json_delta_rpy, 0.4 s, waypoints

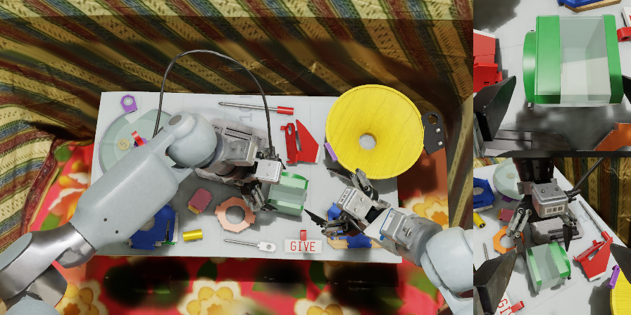R 368 -138 221, 46 65 -61, 88 -44 19, 86. L 402 -77 58, -8 -61 -79, -99 13 0, 90. Camera 117 -5 1316, 27 2 -96, 7 -100 0

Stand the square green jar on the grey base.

{"right": {"position": {"x": 0.1, "y": 0.1, "z": 0.3}, "grip": 0.84}, "left": {"position": {"x": -1.5, "y": -3.4, "z": -3.6}, "rotation": {"roll": 0.0, "pitch": 0.1, "yaw": 0.0}}}
